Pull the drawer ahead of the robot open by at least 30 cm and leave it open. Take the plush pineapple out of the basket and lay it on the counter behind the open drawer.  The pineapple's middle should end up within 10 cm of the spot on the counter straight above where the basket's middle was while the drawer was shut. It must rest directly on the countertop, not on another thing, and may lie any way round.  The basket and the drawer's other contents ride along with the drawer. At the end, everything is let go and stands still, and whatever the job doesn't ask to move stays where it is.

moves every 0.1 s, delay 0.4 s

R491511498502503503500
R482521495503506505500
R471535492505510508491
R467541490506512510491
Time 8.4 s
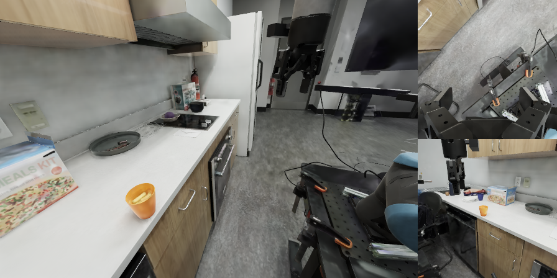C527 R557523353498600502590501543085

R463547489506514511486
R463548488506514511494
R463549488506514511489
R463549488507514511494
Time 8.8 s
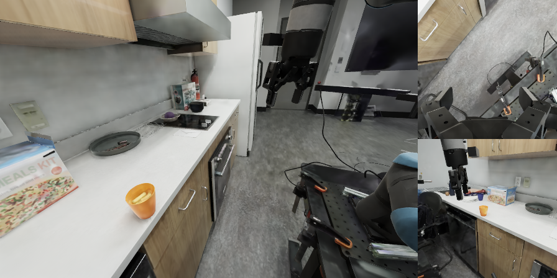C527 R549531351491599508593506535080

R463549489506514510489
R463549489506514510494
R464550489506514510489
R464550488507514511494
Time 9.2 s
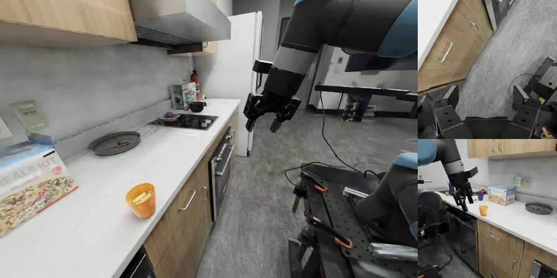C527 R535547348478596519596518519067

R465550488507514511489
R465550488507514511494
R465550489506514510489
R465550489506514510494
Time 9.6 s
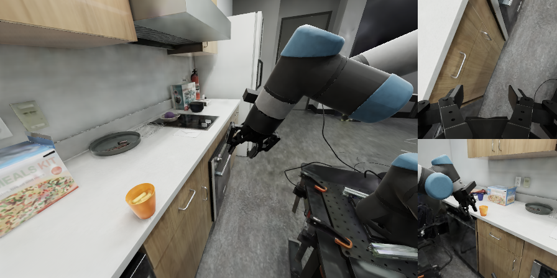C527 R520564344469590532595531504056

R465549489507514510489
R464548489507514511494
R464548492507513511489
R464548494506513510494
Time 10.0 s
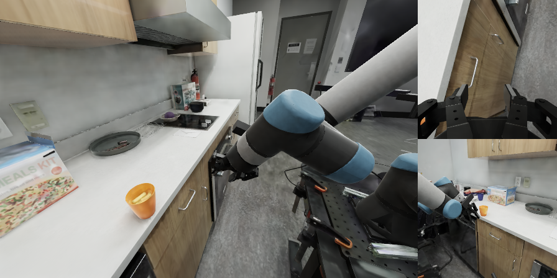C527 R506581340463581546589545491044

R466548500506511509491
R467547504505510509500
R473544516504506507500
R477540523503504506500
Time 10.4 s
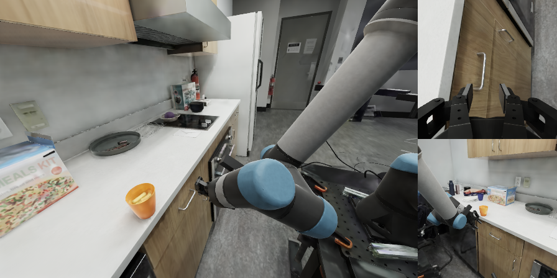C527 R493599337462571559579559481032

R485532526502501503500
R489526522501501502500
R495514513
R499507505
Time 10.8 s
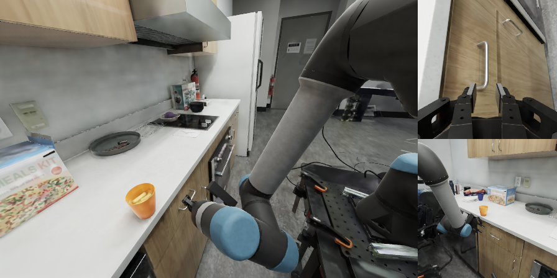C527 R481615340461563567569568476026

R501502500
R501502500
R501502500
R502502500
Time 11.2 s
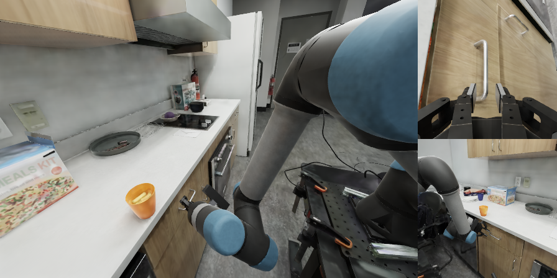C527 R477622347460561569567571476026

R502502500
R501501500
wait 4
R501502506
R502503512
R497509517
R493513518
R492514515
R495511511
R500507504
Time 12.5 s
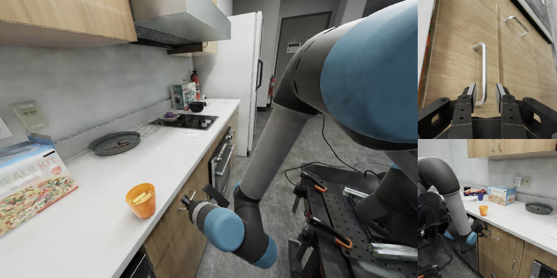C527 R477623349460561569567570476026

R503505501
R510502497499500499500
R515501495499500497500
R525500491498500493500
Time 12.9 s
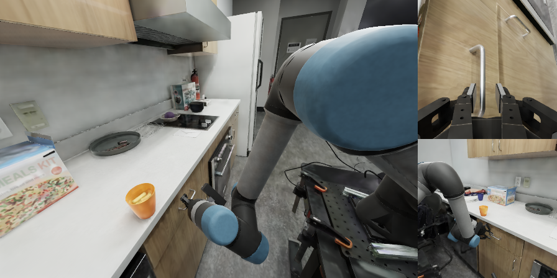C527 R475628354461561569567570476026

R531500489497499491500
R541500486495500488500
R547500483495500486500
R552500482495500486500
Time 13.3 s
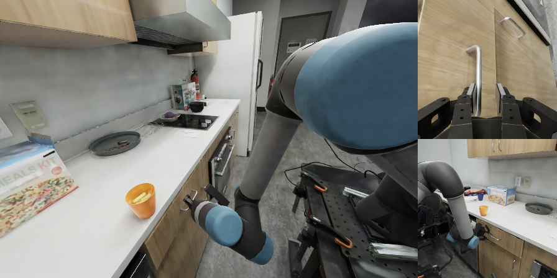C527 R479629353462562568569568476026

R553501481496500488500
R553501481497500493500
R553501481499500497500
R553500481
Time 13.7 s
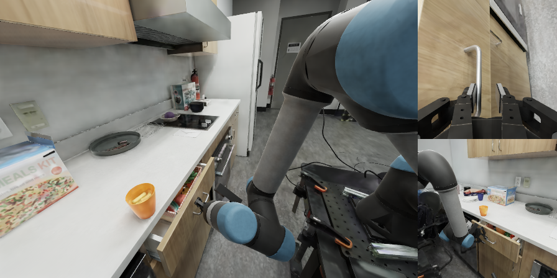C527 R494628348472571565578556473026

R552500481
R552500481
R551500481
R550500481
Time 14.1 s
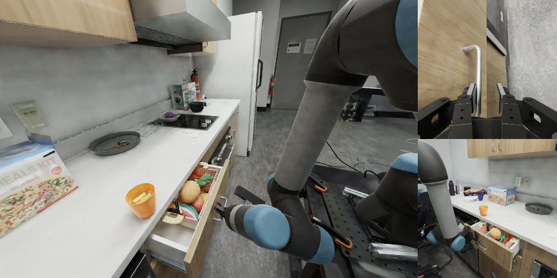C527 R513628341478575563582549471026

R549500482
R543499484
R537500486
R526500490
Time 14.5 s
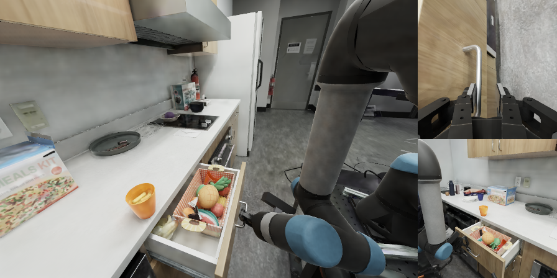C527 R532629335478575563582549471026

R521500493
R511500496
R505500498
hold
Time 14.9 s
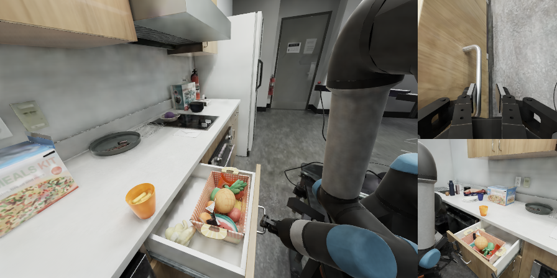C527 R547628329478575563582549471026

hold
hold
R501490497
R501479495
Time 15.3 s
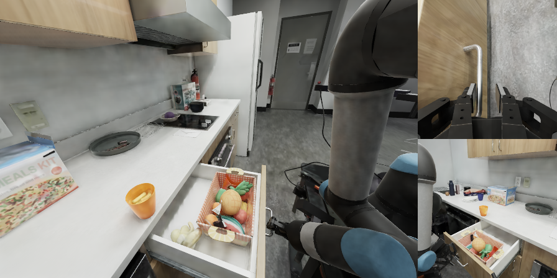C527 R551628328478575563582549471026

R501464492498500499500
R501457492497500499500
R501448495492499498507
R501444499487498496507
R497443504483498494516
R493445507482498494510
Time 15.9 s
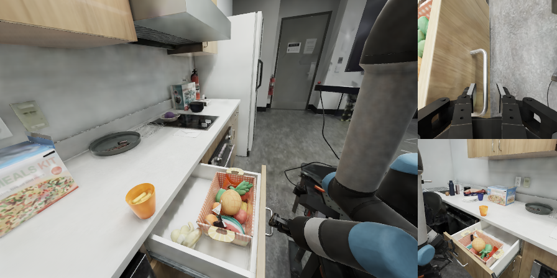C527 R551620326479576562583547470026

R482458513481498494521
R474468518481497494513
R464485523482498493526
R460492526482498493515
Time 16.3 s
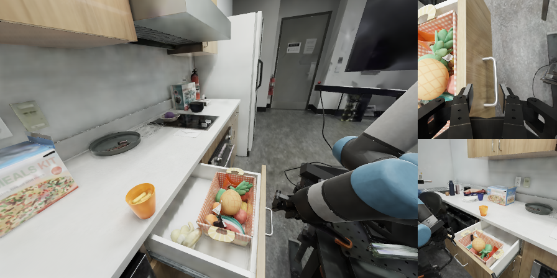C527 R551601326484586548587536465038

R455502529483498494526
R453505530483498494516
R454514528486498495515
R457518526489499496500
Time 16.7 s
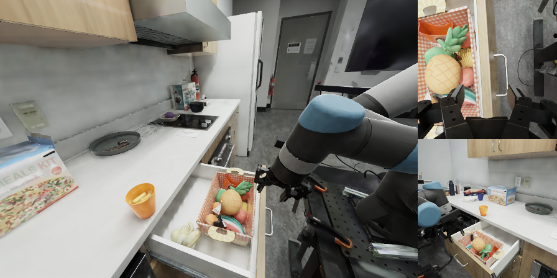C527 R542591332491596526590519461060

R466519520493499498500
R473516517495500499500
R486509509
R494503505
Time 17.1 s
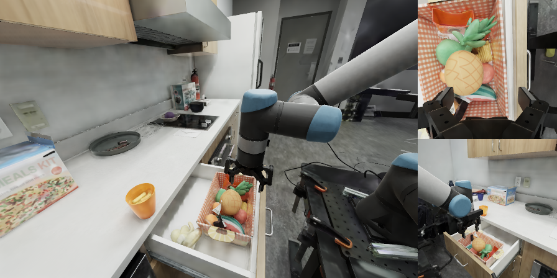C527 R525595343498600506592504461083

R499498501
R499498501
R499498501
R499499501
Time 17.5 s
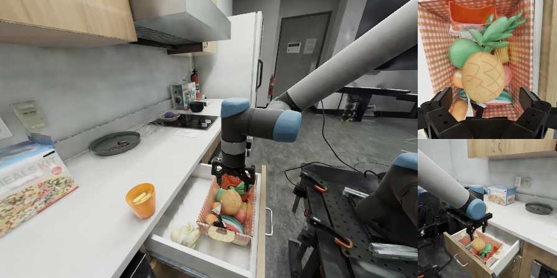C527 R517600348500600500592500461085

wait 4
R498510500500498500500
R498522501500496500500
R498532501500496499500
R500535500500497499500
R501533499
R502531498
R503527497
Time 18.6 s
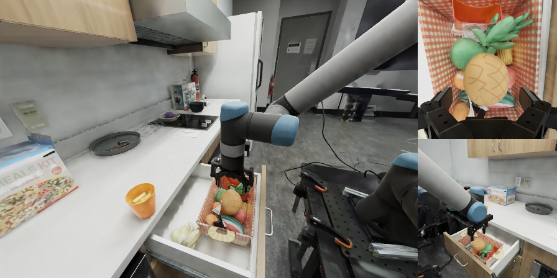C527 R516604348499600500593501464085

R503525497
R503516497500500499460
R503508498500500499460
R503502498500500499460
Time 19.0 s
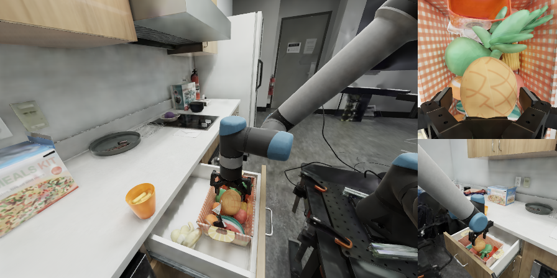C527 R516615349499600500594501466085

R503502497499499499460
R503502497499499499460
R502502498500500499460
R502501499
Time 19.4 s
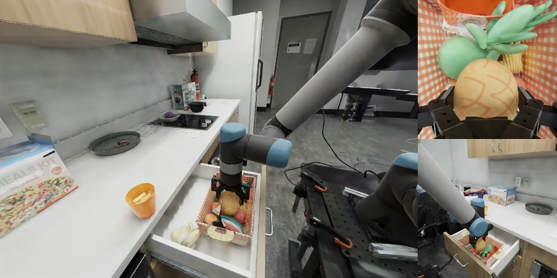C527 R516619349499600500594501465073

R502501499
R501501499
hold
hold
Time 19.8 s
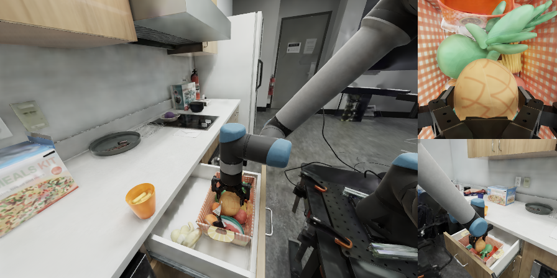C527 R516619348500600500594500466073

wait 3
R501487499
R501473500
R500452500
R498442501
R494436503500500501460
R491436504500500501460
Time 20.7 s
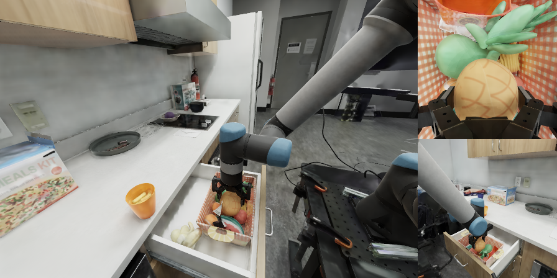C527 R517617348501600500594499466073

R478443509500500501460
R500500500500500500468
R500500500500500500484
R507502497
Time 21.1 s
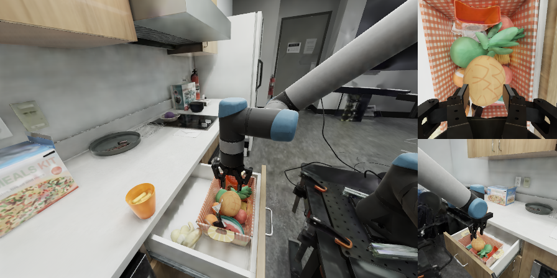C527 R516598348501600499594499466038

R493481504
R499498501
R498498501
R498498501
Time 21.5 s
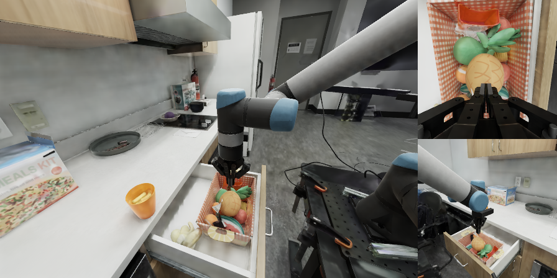C527 R515592348502600499594498466001

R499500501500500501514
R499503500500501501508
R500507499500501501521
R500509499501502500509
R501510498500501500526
